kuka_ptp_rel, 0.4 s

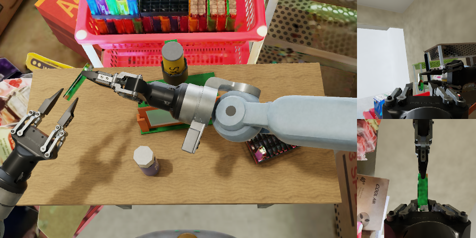R joints -150 -50 96 112 -22 -7 28, 435 166 791, 28 96 9, -22 -2 98, 20. L joints -78 52 123 -132 -42 -11 25, 393 205 784, 81 -57 17, -55 -82 -15, 33. Camera 136 -29 1364, 34 4 -94, -1 -100 -4

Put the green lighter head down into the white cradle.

R: GRIP(0.0)
L: PTP_REL {A1 0.10, A2 0.06, A3 -0.10, A4 -0.14, A5 -0.06, A6 0.56, A7 -0.02}
L: GRIP(0.0)
